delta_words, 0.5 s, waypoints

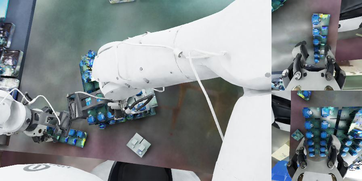R -189 731 165, -29 96 -7, -23 0 97, 76. L -395 802 110, 23 97 -5, -22 0 -97, 55. Camera 843, -17 95 26, 98 17 0

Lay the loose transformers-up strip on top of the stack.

R right 1 up 2 tipaway 0 open 15 L right 1 down 8 tipaway 0 close 55
